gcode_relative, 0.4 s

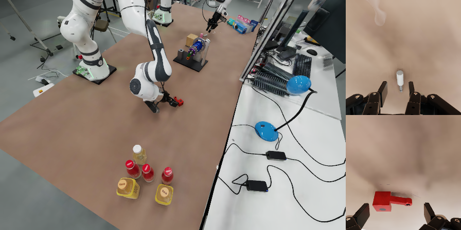R 601 -507 44, 28 63 -73, -92 39 -2, 90. L 509 515 56, -26 -33 -91, 78 -63 1, 39. Camera 834 -1081 767, -20 53 -83, 89 44 6

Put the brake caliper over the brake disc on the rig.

T1 G91 G1 X-0.2 Y-0.3 Z0.2 A0.0 B-0.1 C0.0 S90.8
T2 G91 G1 X0.0 Y0.0 Z0.0 A0.0 B0.0 C0.0 S38.3
